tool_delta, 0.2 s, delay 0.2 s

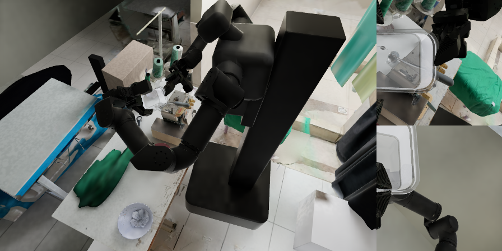R -111 754 760, -27 -13 -95, 74 -66 -13, 2. L -179 769 735, 40 70 59, 33 50 -80, 95. Camera 1197, 0 80 60, 100 0 0

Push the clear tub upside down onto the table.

R500500500500500500498 L500500501500500500485
